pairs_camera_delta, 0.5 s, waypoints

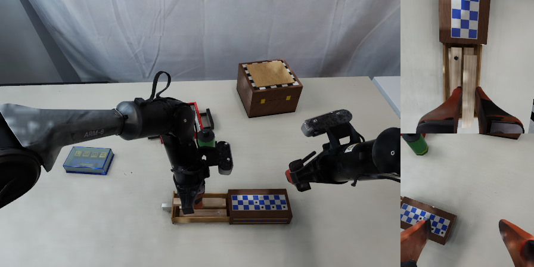R 231 71 544, -14 21 97, 95 -24 19, 91. L -7 143 584, 19 78 60, -1 61 -79, 17. Camera 592, -3 -68 -73

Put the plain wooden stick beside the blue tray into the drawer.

R: position x=+0 y=+0 z=+0 rotation rx=+0.0 ry=+0.1 rz=+0.0 grip=+1 | L: position x=+8 y=+3 z=+2 rotation rx=-0.2 ry=+0.8 rz=-0.9 grip=-17
